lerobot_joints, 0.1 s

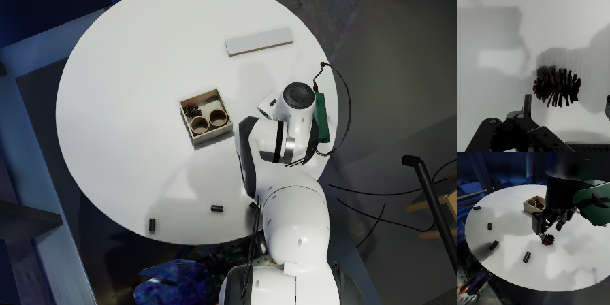R joints -14 7 -16 -132 1 137 -99, 454 -260 74, 0 -2 -100, -94 33 -1, 74. Camera 203 19 1212, 23 -10 -97, -38 -92 0
{"j1.pos": -13.8, "j2.pos": 6.7, "j3.pos": -15.6, "j4.pos": -131.6, "j5.pos": 1.0, "j6.pos": 136.6, "j7.pos": -99.3, "grip.pos": 84}

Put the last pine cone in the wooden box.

{"j1.pos": -14.4, "j2.pos": 10.5, "j3.pos": -15.2, "j4.pos": -130.8, "j5.pos": 3.7, "j6.pos": 139.0, "j7.pos": -101.6, "grip.pos": 83}
